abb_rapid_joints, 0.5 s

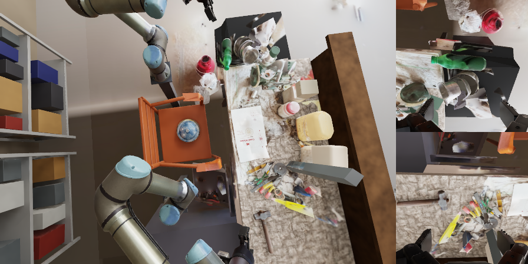R joints 44 -126 111 -95 -70 -42, 375 -542 405, 46 1 -89, 0 100 1, 88. L joints 73 -126 113 -103 -81 -16, 375 540 402, 45 3 -89, -2 100 2, 88. Camera 208 -132 1115, 1 11 -99, 99 -13 0
T_ROB_R: MoveAbsJ [43.9,-126.1,110.9,-95.1,-70.5,-41.6], vmax, fine, tool0;
T_ROB_R: g_MoveTo 87.6;
T_ROB_L: MoveAbsJ [72.5,-125.7,112.6,-102.8,-81.1,-15.8], vmax, fine, tool0;
T_ROB_L: g_MoveTo 87.6;

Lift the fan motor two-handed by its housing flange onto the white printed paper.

T_ROB_R: MoveAbsJ [53.2,-127.0,114.6,-98.7,-75.5,-29.2], vmax, fine, tool0;
T_ROB_L: MoveAbsJ [63.1,-127.8,115.8,-100.2,-76.8,-33.2], vmax, fine, tool0;
